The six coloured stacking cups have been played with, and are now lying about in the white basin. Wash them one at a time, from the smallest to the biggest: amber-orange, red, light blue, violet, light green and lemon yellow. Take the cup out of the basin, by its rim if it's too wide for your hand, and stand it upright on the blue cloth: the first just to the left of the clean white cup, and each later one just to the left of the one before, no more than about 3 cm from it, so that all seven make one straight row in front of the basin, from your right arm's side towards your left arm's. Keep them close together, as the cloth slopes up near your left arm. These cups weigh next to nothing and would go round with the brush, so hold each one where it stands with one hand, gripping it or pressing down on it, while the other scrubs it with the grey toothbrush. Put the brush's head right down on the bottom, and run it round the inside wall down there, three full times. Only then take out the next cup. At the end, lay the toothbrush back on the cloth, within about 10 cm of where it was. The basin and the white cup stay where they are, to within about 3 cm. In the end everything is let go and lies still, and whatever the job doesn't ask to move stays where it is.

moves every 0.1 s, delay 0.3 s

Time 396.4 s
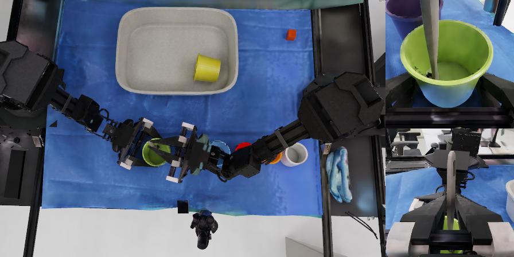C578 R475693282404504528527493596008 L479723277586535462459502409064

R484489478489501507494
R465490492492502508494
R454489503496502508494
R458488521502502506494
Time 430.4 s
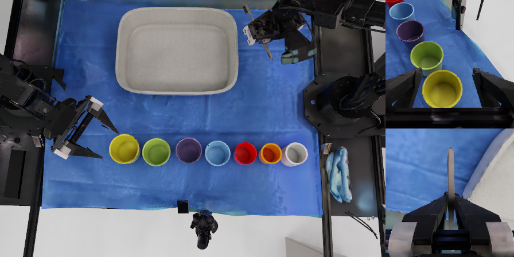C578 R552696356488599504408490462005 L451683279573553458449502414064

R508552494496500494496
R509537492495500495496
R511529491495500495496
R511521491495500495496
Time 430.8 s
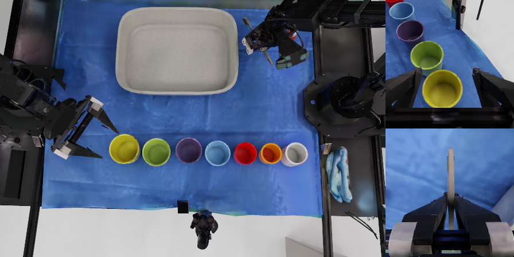C578 R555716360496600503409497459005 L451683279573553458449502414064

R510517489495500495496
R510515489495500494496
R511514489496500494496
R511514489496500495496
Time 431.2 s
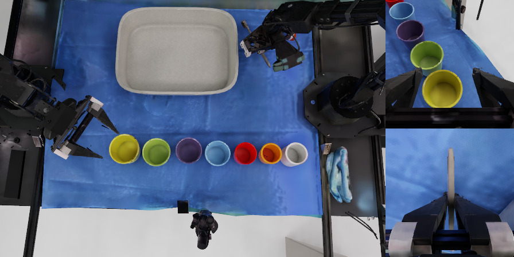C578 R555720361495600503409497459005 L451683279573553458449502414064

R509514489496500495496
R507511491496500496496
R505506494498501497496
R503503496
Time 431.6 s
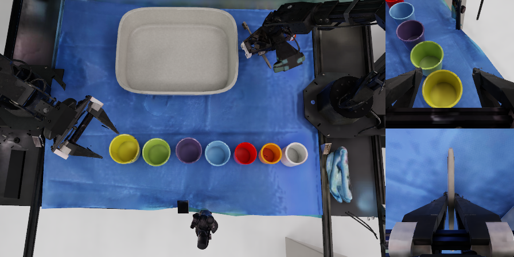C578 R556722360497600502409498459005 L451683279573553458449502414064

R501502497
hold
hold
hold
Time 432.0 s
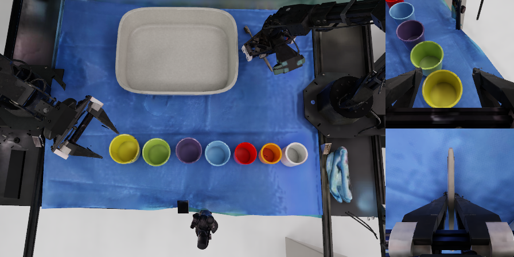C578 R557724358500600499408500460005 L451683279573553458449502414064

hold
R501500500500499500530
R500499501500500500530
R501499500500500500521
hold
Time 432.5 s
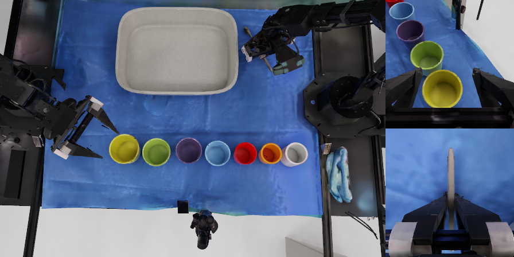C578 R557724358501600499408500460009 L451683279573553458449502414064

R499495501
R499491501
R499478501
R498468502
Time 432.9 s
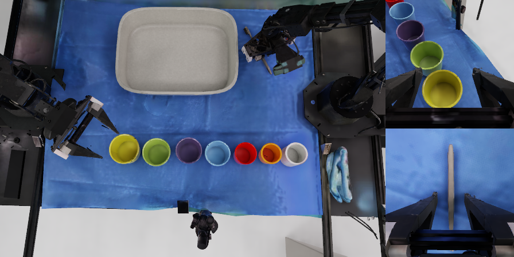C578 R558724358501600499408500460034 L451683279573553458449502414064

R496453504
R496443504
R495447504
R496456503
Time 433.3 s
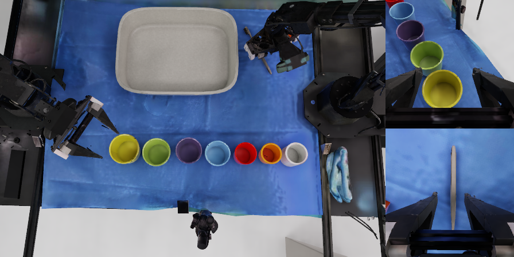C578 R559717357502600498408501460034 L451683279573553458449502414064

R496473503
R495485503
R494493503
R494494503
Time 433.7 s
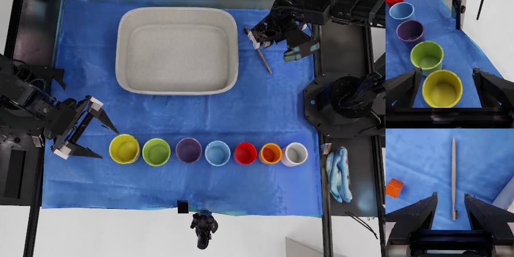C578 R559702357502600498408501460034 L451683279573553458449502414064

R496496502
R498498501
hold
hold
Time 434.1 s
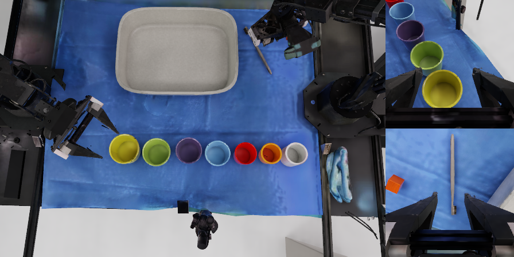C578 R558700358501600499408501460034 L451683279573553458449502414064

hold
hold
hold
hold
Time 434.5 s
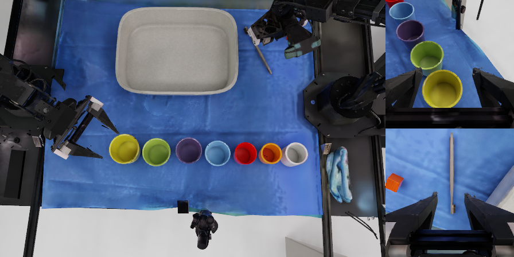C578 R558699358501600499408500460034 L451683279573553458449502414064

hold
hold
hold
hold
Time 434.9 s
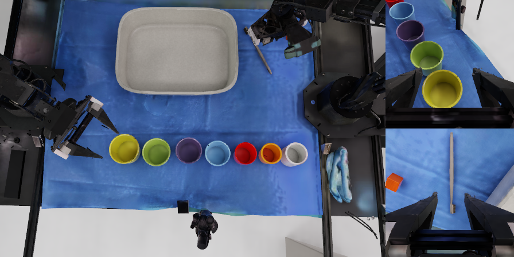C578 R558699358501600499409500460034 L451683279573553458449502414064

hold
hold
hold
hold
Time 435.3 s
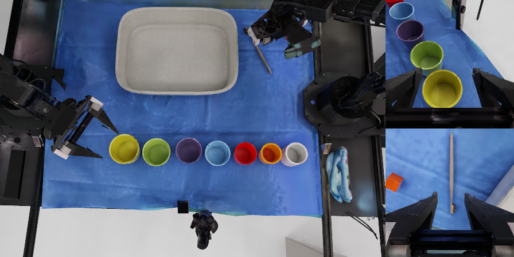C578 R558699358501600499409500460034 L451683279573553458449502414064

done
